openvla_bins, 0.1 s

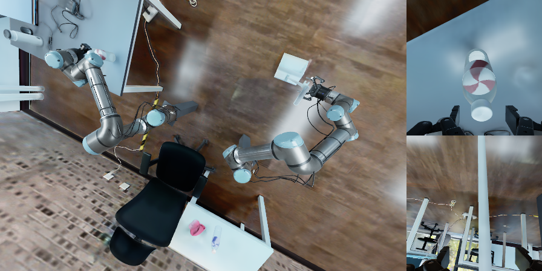R 660 -343 1090, -64 -57 51, -33 81 49, 88. L -765 -548 1075, -5 -55 83, -70 61 36, 65. Camera 1954, -25 26 -93

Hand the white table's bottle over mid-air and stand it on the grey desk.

131 132 124 128 128 128 254 128 131 124 128 128 128 190
